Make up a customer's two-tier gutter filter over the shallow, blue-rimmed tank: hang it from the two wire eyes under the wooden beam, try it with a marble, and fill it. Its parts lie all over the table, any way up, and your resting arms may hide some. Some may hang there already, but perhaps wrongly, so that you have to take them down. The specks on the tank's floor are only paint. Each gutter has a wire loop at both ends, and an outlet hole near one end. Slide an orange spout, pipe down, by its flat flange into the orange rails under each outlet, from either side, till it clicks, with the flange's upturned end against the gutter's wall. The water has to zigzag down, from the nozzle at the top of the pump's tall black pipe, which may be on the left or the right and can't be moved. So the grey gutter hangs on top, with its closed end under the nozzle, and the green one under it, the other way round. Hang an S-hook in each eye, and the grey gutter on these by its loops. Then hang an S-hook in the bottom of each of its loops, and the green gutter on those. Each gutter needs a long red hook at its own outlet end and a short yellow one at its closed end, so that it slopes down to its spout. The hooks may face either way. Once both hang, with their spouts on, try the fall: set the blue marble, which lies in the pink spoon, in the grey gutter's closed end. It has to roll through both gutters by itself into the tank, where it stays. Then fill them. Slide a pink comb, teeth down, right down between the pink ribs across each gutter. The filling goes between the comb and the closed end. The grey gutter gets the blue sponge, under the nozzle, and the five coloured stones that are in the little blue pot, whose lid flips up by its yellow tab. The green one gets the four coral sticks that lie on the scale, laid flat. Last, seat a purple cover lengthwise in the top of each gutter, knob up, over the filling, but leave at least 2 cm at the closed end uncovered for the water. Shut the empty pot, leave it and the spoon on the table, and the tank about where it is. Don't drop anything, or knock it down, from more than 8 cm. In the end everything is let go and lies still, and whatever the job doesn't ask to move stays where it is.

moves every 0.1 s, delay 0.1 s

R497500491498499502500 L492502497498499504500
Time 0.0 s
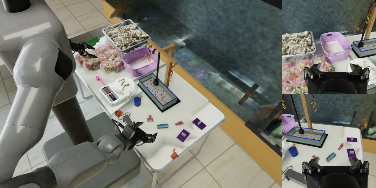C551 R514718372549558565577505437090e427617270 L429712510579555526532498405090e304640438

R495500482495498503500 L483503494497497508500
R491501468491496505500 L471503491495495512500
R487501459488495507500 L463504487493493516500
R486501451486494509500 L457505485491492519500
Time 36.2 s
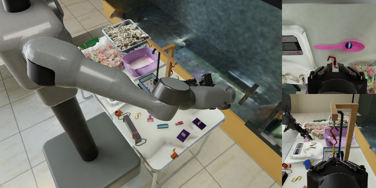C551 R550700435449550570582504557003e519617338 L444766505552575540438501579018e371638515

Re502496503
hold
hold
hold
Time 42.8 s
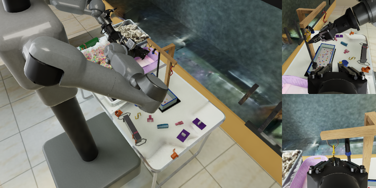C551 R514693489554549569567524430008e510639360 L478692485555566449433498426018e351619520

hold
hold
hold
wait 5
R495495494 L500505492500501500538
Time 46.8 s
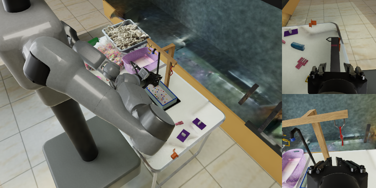C551 R530700443554549568567523430014e509623315 L483750404533573440413498450056e388662492

hold
L503506493
L506511487500501500500
L508515482
L508518483
L508519485
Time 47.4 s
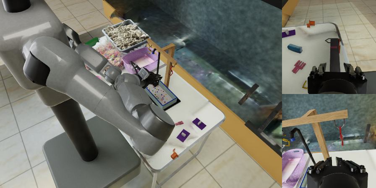C551 R530700443554549568567523430014e509623315 L485754399533572439413498451056e391665488

L506519486
L507517488
L506516489
L505513491
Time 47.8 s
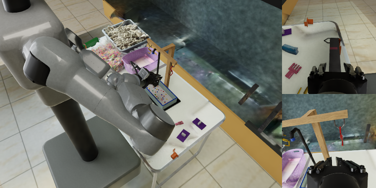C551 R530700443554549568567523430014e509623315 L488760393532572439413498451056e395667482

L504510494
L502506497500501500460
L501502499500501500460
L501501501500500500460
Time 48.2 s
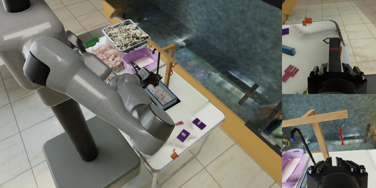C551 R530700443554549568567523430014e509623315 L489763391532572439412498452039e398668478

L501500501500500500469
L501500501500500500469
L501500501500500500469
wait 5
L502490501
L502480501
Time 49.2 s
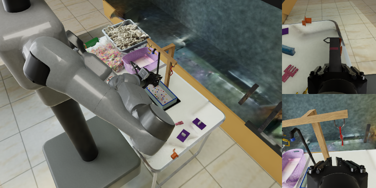C551 R530700443554549568567523430014e509623315 L489763391532572439412498452032e398668479

L503466504500499500490
L503457506
L504454519500499499490
L505455530
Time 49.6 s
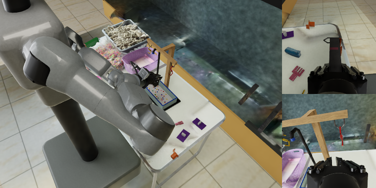C551 R530700443554549568567523430014e509623315 L489752395532574440413497451032e395665485

L505457538501499499490
L505457539
L504457538500499500490
L505459540
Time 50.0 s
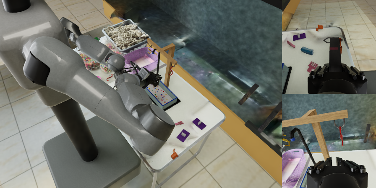C551 R530700443554549568567523430014e509623315 L490736411532575442414497449032e391658497

L506463542501499499490
L505467546502499499490
L504474549502499500490
L505478551502498500490
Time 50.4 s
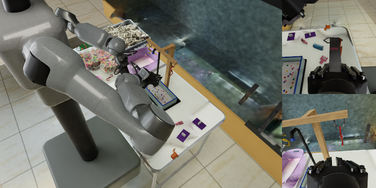C551 R530700443554549568567523430014e509623314 L491724429532576444415498448032e387649506

R493501496499495498525 L505484550
R486501492497490496525 L504489550501498500490
R476503484492483494518 L503492543
R469502480490477491505 L503493537502498500490
